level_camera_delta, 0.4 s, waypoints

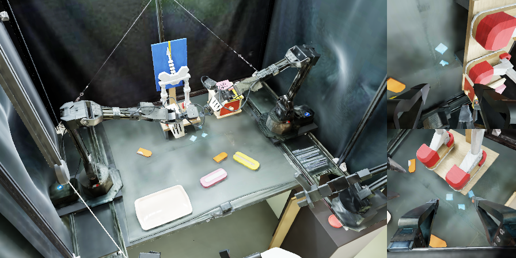R 48 983 1043, -67 73 18, 45 20 87, 62. L -57 983 946, 31 80 52, -30 -44 85, 60. Camera 1153, 0 73 68, 100 0 0

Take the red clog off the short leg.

R440481488516524498500 L455459538482508473496
